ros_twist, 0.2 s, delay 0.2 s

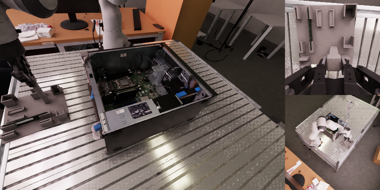R 530 -31 228, 0 0 -100, -61 -79 0, 27. Camera 709 443 585, -64 -16 -75, -37 92 12

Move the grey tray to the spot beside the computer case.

twist: {linear: {x: -0.104, y: -0.071, z: 0.088}, angular: {x: 0.00, y: -0.02, z: 0.00}}
gripper: {position: 0.000}
